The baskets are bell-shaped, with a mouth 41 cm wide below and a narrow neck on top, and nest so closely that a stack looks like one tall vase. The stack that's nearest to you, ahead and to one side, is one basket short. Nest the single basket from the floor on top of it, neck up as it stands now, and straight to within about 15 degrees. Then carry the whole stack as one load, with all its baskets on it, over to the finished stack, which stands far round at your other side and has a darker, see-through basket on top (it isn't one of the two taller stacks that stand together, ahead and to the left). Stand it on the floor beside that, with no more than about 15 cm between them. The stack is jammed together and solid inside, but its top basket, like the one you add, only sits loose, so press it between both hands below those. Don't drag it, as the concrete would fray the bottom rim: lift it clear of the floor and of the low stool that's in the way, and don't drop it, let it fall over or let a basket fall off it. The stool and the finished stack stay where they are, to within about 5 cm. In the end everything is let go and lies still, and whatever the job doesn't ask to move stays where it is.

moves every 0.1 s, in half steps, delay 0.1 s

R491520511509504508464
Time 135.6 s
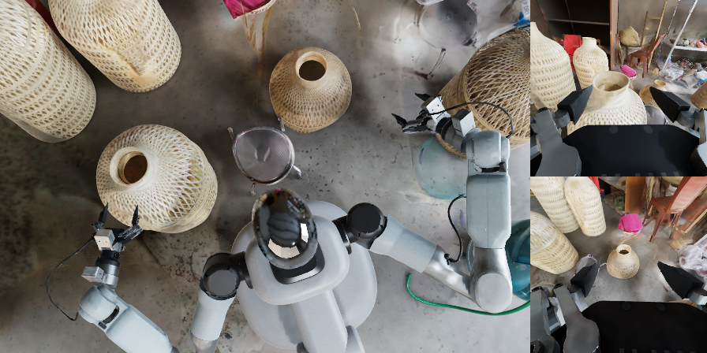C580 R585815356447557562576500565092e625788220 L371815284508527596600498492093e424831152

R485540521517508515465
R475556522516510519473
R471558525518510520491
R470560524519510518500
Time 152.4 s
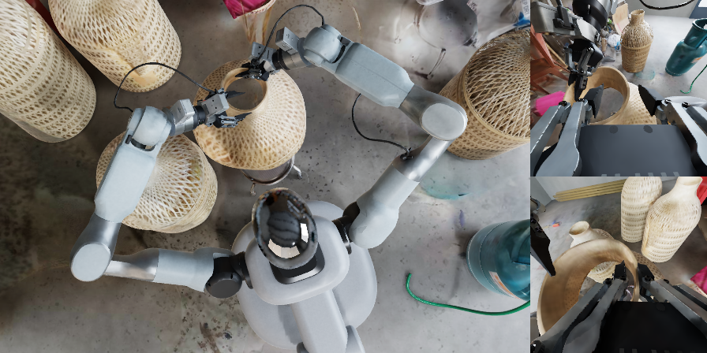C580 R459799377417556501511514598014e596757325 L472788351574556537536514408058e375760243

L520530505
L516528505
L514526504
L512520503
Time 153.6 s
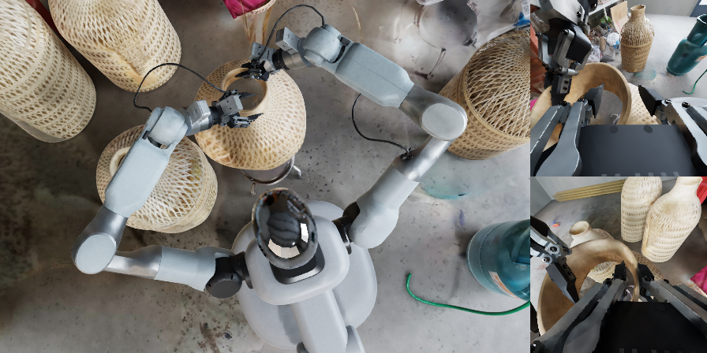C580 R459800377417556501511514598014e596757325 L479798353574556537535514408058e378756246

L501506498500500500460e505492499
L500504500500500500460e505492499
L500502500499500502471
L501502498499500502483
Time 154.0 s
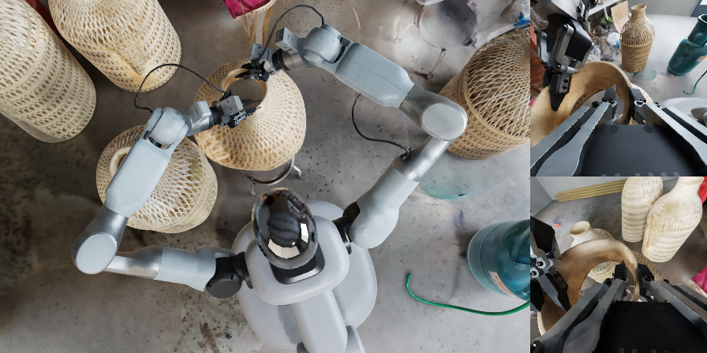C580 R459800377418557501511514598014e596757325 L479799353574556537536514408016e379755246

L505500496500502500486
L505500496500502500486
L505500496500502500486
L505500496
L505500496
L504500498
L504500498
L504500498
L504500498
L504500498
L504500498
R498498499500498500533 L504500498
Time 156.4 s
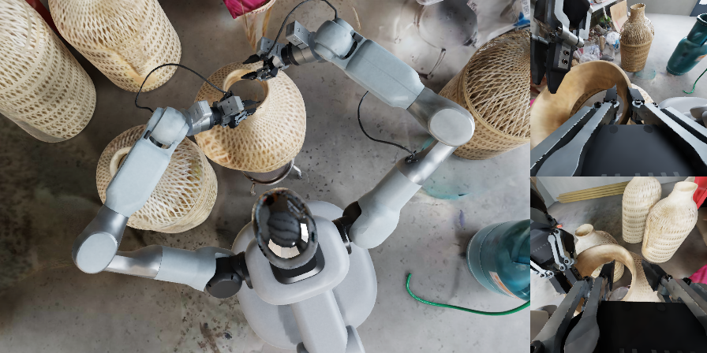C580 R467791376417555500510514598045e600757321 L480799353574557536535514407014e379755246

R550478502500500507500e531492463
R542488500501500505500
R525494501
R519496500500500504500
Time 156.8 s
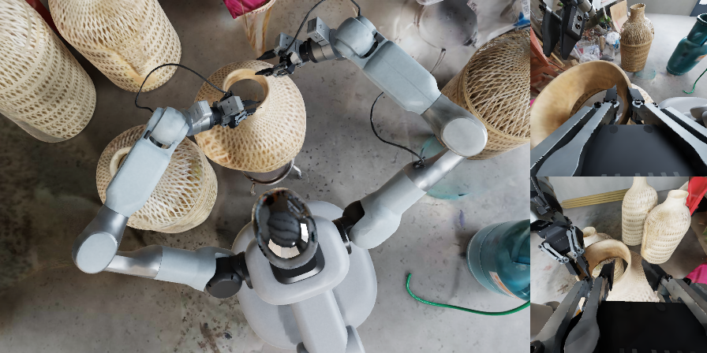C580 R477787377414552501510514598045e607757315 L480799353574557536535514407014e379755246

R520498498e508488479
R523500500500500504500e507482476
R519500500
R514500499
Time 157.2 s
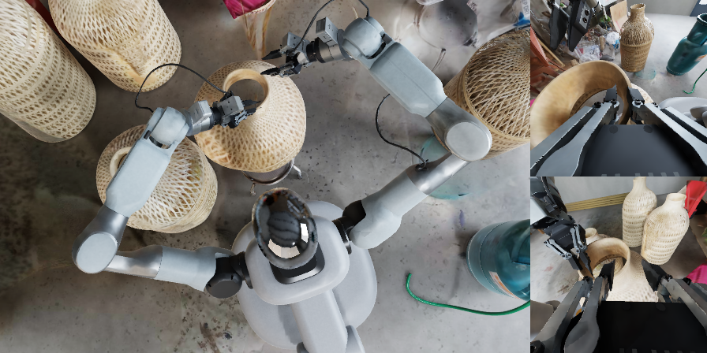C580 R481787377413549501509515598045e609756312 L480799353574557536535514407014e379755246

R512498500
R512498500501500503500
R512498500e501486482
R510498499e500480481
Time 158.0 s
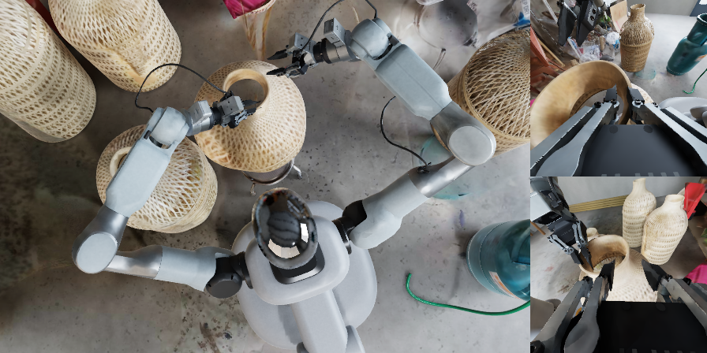C580 R484787377412548501509515599045e610755308 L480799353574557536535514407014e379755246

hold
hold
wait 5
L489482498
L478466494501500503490
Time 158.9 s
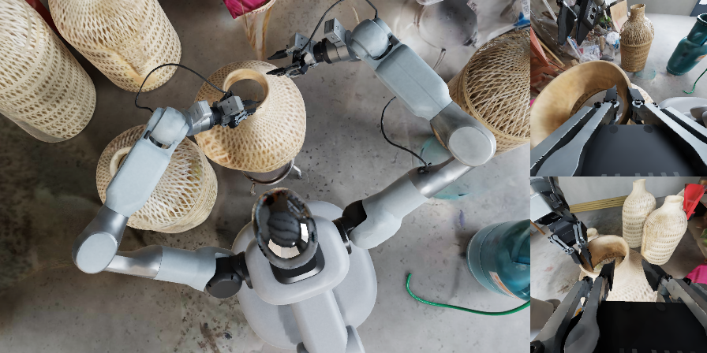C580 R484787377412548501509514599045e610754308 L479799352574557536535514407014e379754246

L460442493501498505490
L451426489
L439412489501496505490
L430408488503494507490e514472457
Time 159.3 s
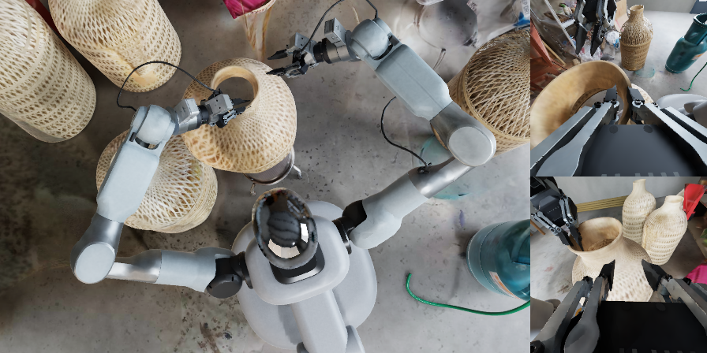C580 R484787377412548501509514599045e610754308 L471787350572559536535515407014e379752240

L425406485503492507490e516470454
L419412484500490507490
L423426484500488507490
L426436484501486505490
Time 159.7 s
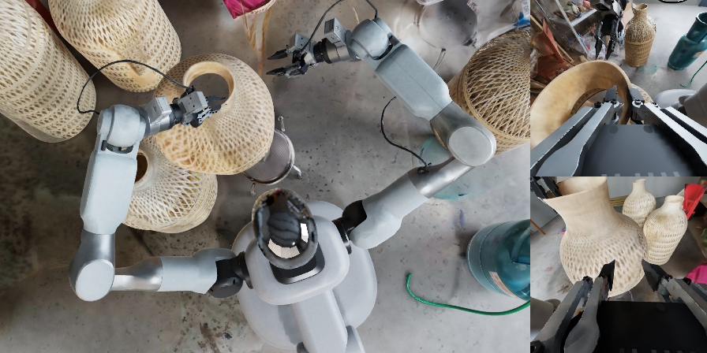C580 R484787377412548501509514599045e610754308 L456769346567563540538518409014e382748232

L432454481501486503490e517480456
L436464483501486503490e522476455
L437476481500484504490
L435482480498484503490
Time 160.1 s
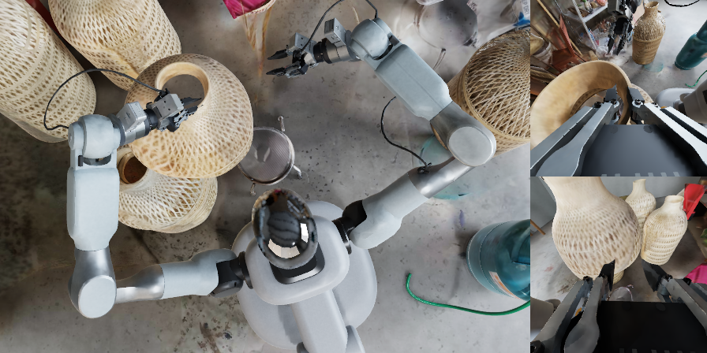C580 R484787377412548501509514599045e610754308 L442760342560564547546520414014e384745223

L434492474499482502490
L433500476499478502490e512500444
L437510474499480502490e515498439
L438520475499480502490
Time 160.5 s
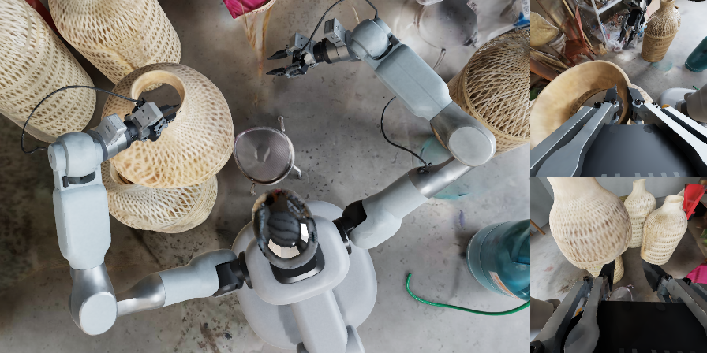C580 R484787377412548501509514599045e610754308 L428758337552565555557521421014e385747213

L438526475500478500490
L442530472500480500490e502522445
L445530472500484500490e508518447
L442532472499482497490
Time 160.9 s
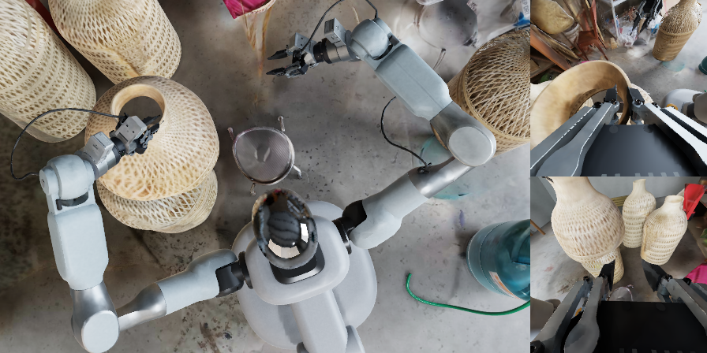C580 R484787377412548501509514599045e610754308 L415763332543565562568522430014e385752202

L444534473500484496490
L446534473500486496490e502532454
L446536473500486496490e509526454
L446536473503486495490
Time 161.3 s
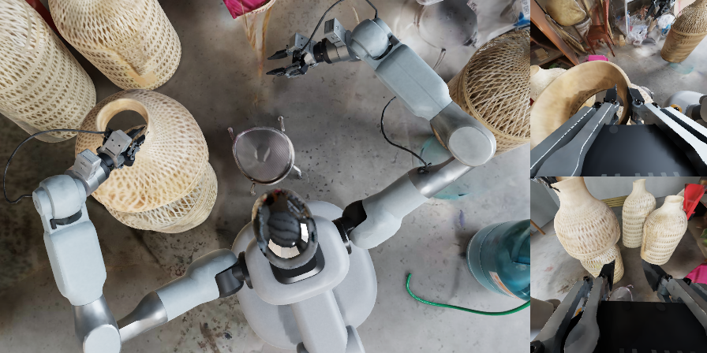C580 R484787377412548501509514599045e610754308 L403769327537563568576520439014e384759193

L448542474501488494490
L453544474501490494490e509528461
L455546473502492492490e521514457
L455550473502492492490
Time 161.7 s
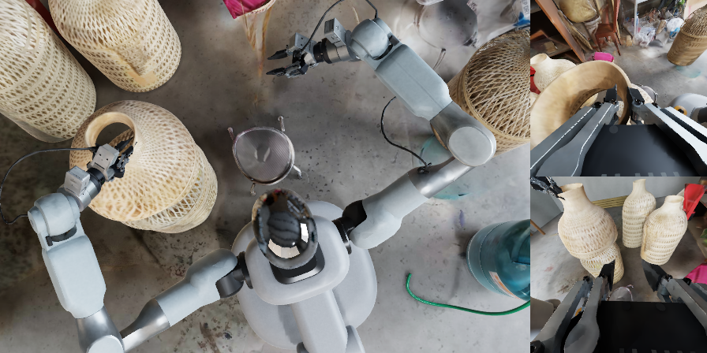C580 R484787377412548501509514599045e610754308 L392777321534560572582519446014e384767185

L462558477500492493490
L467560481501494494490e526496469
L475564483500496496490e534480471
L477572484498494496490
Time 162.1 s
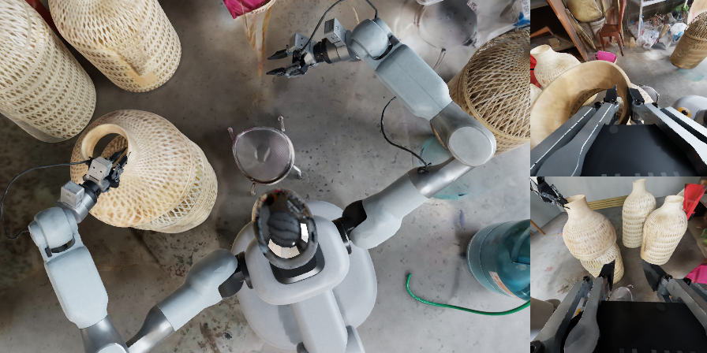C580 R484787377412548501509514599045e610754308 L384788317533557575585516450014e387770179

L487572490
L493572491
L499544495e511488493
L502538497e511486497
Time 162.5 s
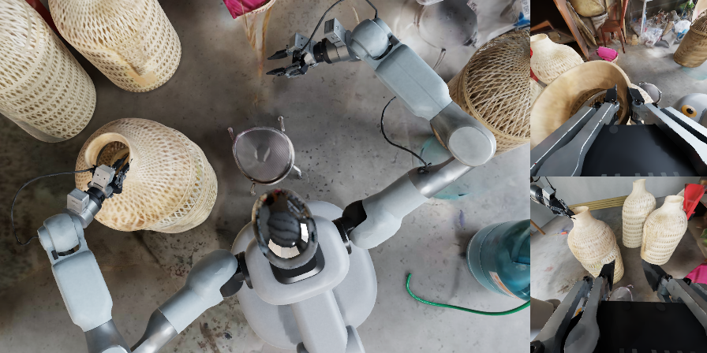C580 R484787377412548501509514599045e610754308 L381802316533557575586515451014e390770175

L499542497
L500548496
L501528498
L501526498
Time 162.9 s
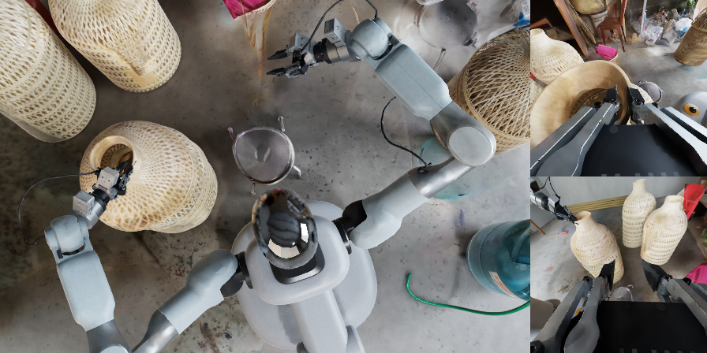C580 R484787377412548501509514599045e610754308 L381809315533557576586515451014e391769175

L502526497
L502526497
L502522497
L501518498
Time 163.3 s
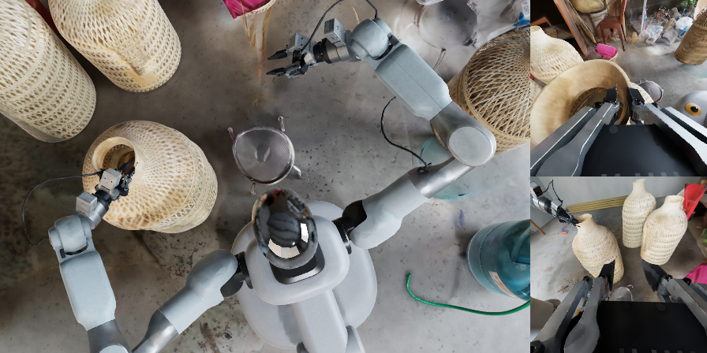C580 R484787377412548501509514599045e610754308 L381813315533557576586515451014e391769175

L501516498499500497490
L501516498
L501514498
L504514498
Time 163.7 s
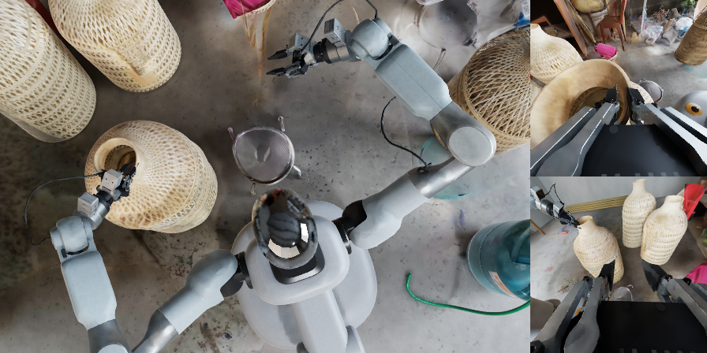C580 R484787377412548501509514599045e610754308 L381815315533556576586514452014e391770175

L504510498
L501506498
L501506498
L502506497
L502506497
L501506498
L501506498
L501504498
L501504498
L501504498
L501504498
L501504498499500502534
L501504498499500502534
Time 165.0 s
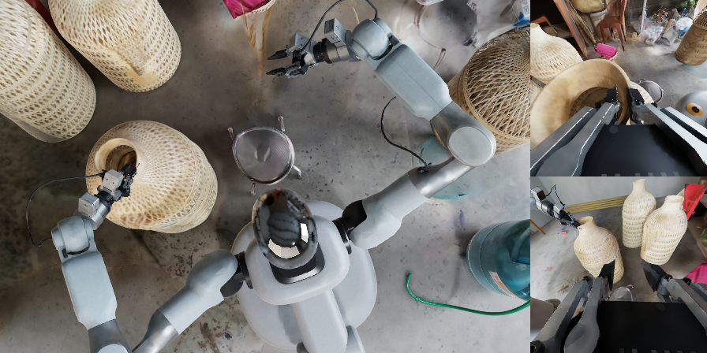C580 R484787377412548501509514599045e610754308 L381816315533556576586514452016e391770175

L503502499500500500528
L499494502501498498511
L499494502
L499496502
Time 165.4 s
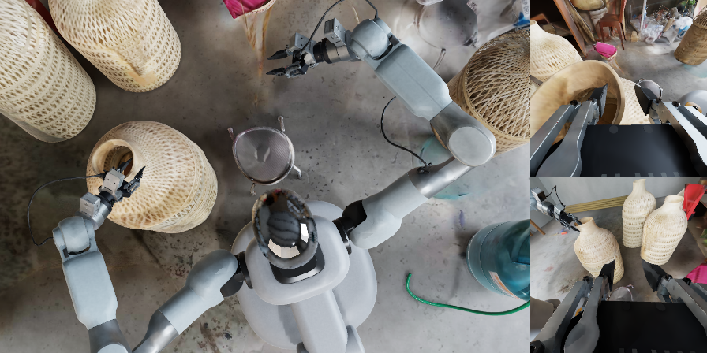C580 R484787377412548501509514599045e610754308 L381817315533557575587513452046e391770175

L499496502
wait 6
L498480485
L494460471
L488446465
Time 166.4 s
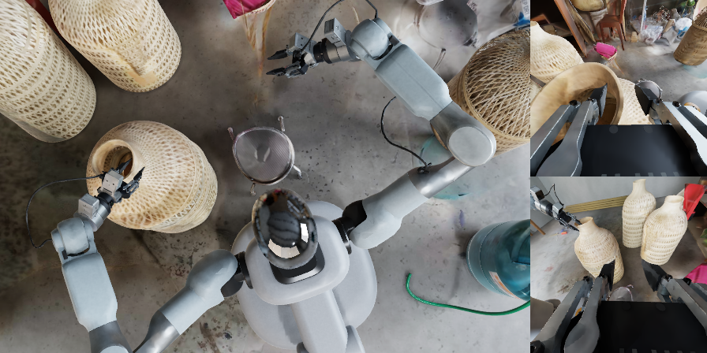C580 R484787377412548501509514599045e610753308 L381814313533557575587513452046e392769174

Re491482492 L487444464
Re487478490 L470454473494494499500
L454466484488490497500
L439478494485488494500
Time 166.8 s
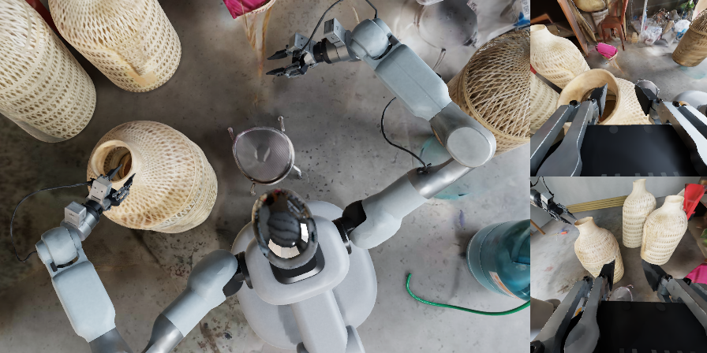C580 R484787377412548501509514599045e609751307 L377804307532559574588511453046e396766172

L429482497484486492500
L423488500484484492500e490454543
Re487478490 L425490501485482494500e495446548
Re486476489 L422498498485482494500
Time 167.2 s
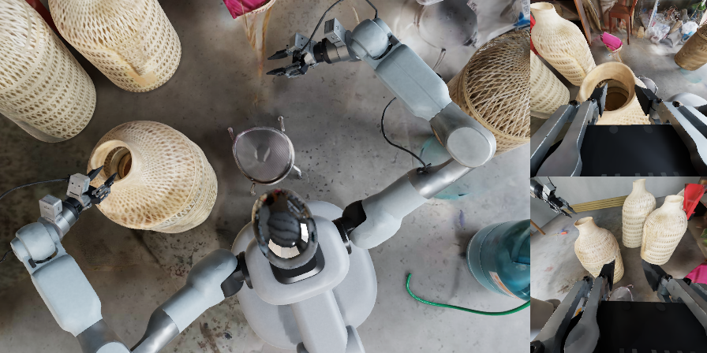C580 R484787377412547501509515599045e608751307 L364801306528565570592501462046e394759179

L424500499486484492500
L423504500487482490500e489464554
L423508500490482489500e492460556
L424516499491484492500
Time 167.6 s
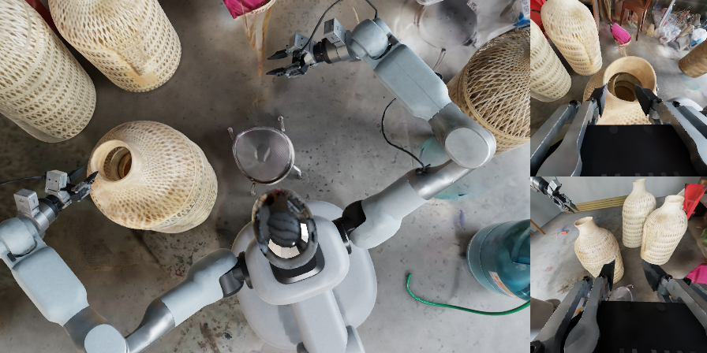C580 R484787377412548501509514599045e607749306 L349801307525570567596491474046e391752189

Re488482493 L424520499492484490500
R487520499493504500500e489488498 L428524499496482488500
R476544497487510502500 L428528499497482489500e482494545
R467562492482512503500 L433534499497484489540e481494547
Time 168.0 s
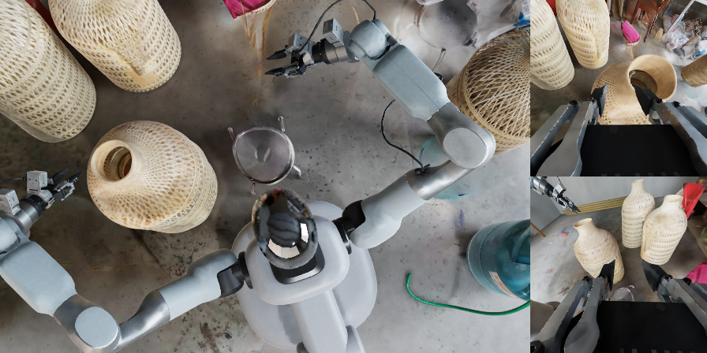C580 R483789377412547502511517598045e606747306 L335804307522571567597483485046e387751197

R465564488482510503500 L431542494497484489540
R465566488482510503500 L436544494500484488536
R464566490482512503500 L441546497503486488518
R464566490482510503460 L445546498504486489507e475526527
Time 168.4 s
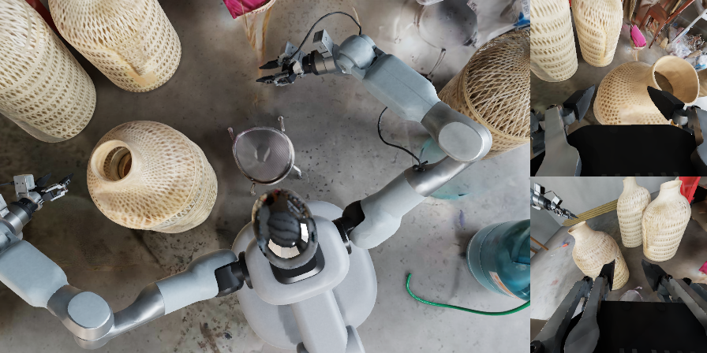C580 R476801376411545504519530593045e605750310 L322812307521569569597475496088e382754204

R463566487482510503460e492524533 L446552496505484487500e476526525
R464566490482512503465e494528534 L447560492504484489500
R463562487481510505485 L451564489505486487500
R464562490482510503500 L457562490508488486500
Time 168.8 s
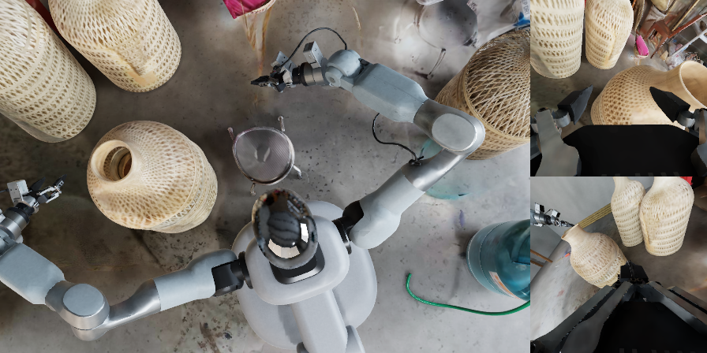C580 R468814374410543506526542587000e603754316 L312823306520564575594466504092e377761207

R463564492482512503500 L458560491508486486500
R464564490482510503500e484532539 L463564492508486486500e478546506
R464566490480510502500e484538542 L466564491510486487500e481548505
R463562492480512507500 L468570488510486487500
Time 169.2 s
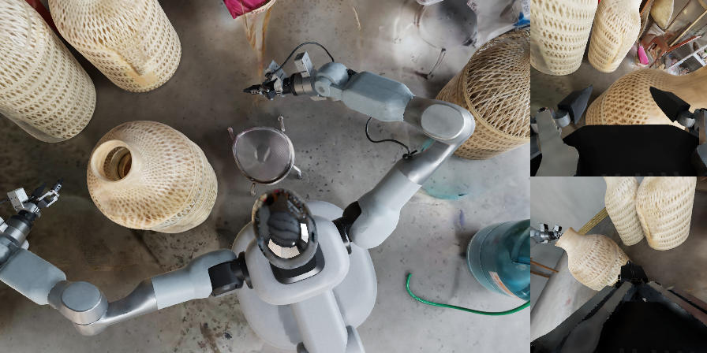C580 R461826373410542508532553578000e599758323 L305835305518556581589456510092e371773208

R463564492481512505500 L472570488511486486500
R464568490482510503500 L476568486511486486500
R463564492482510503500e474542540 L479568485511486486500
R466566491481510505500e478550541 L481568484511486486500
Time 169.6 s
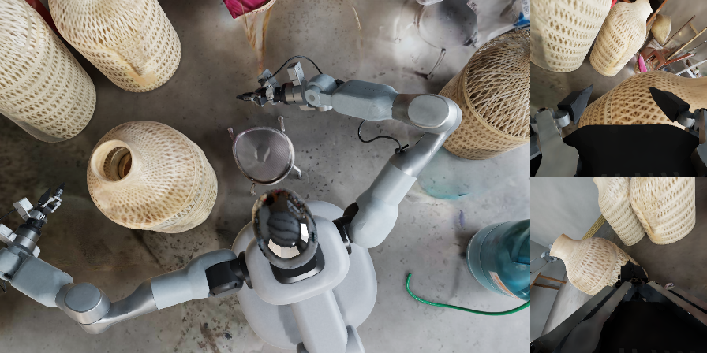C580 R453839372409540510536564568000e593764330 L300848303515547587583446515092e369786206

R465562493481512508500 L484570484511486486500
R465566496481512505500 L488568481512486484500
R464566495482510503500 L491570480512484484500
R464564497482510503500e481570533 L493568480512484484500e509562482
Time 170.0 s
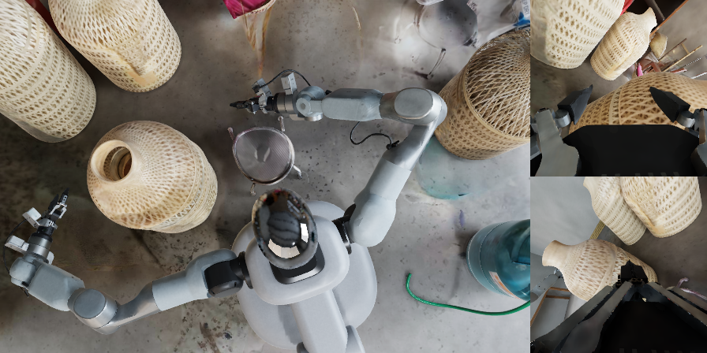C580 R446851370408537512537575555000e588774338 L297862300511538592574435518092e368801202

R464564497482512503500e487582530 L498570476510484483500
R466562498481512508500 L502572473510484483500
R465564496481510508500 L506570474510484483500
R465566496481510505500 L509570473511484481500
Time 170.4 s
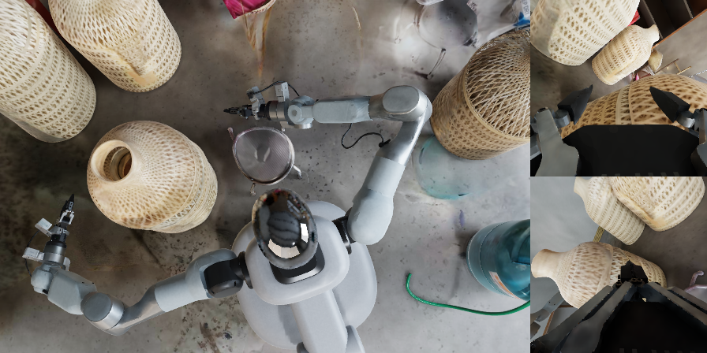C580 R439863369408535514538582542000e583788344 L297876296504528596563425519092e370813199

R464564497481512505500e482590515 L514570469510484480500
R463562496483512506500e490604508 L515566467510482480500
R466564498480512507500 L519564467509482482500
R464564497483510506500 L528564465508482479500
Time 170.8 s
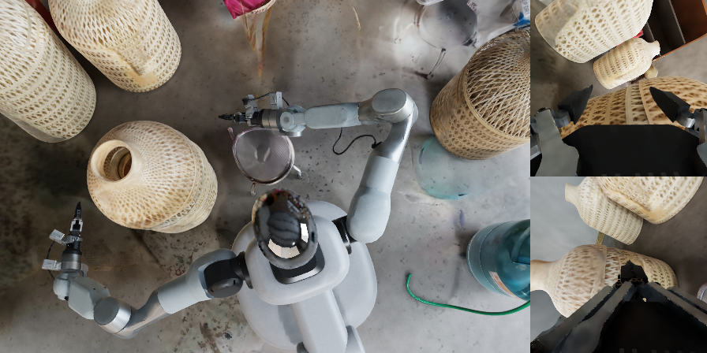C580 R431876368407534516537589528000e579804346 L299888290495520598549415520092e374821194

R463564496483510506500e477592496 L531562463509482477500
R464566497483512506500e484606488 L534558462509482477500
R466566498480512507500 L537556462509482477500
R463566496481510505500 L540550461507480476500
